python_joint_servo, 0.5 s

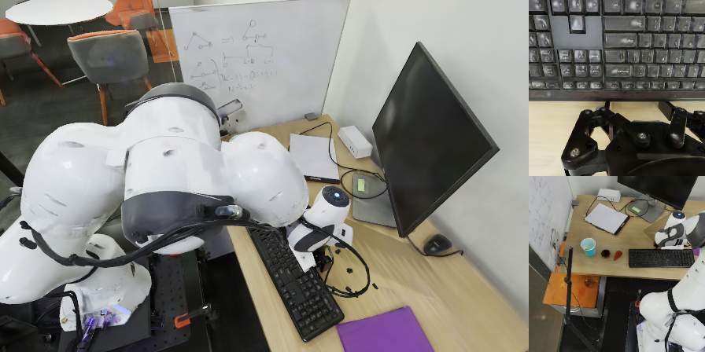R joints -28 39 21 -120 -29 154 6, 557 -45 6, -2 1 -100, -14 99 1, 88. Camera 265 -341 821, 24 62 -74, 95 -31 4
arm.servo_j([-0.497, 0.682, 0.366, -2.103, -0.513, 2.694, 0.105])
arm.gripper.move(0.088)

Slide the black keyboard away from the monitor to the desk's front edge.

arm.servo_j([-0.507, 0.609, 0.339, -2.217, -0.526, 2.759, 0.141])
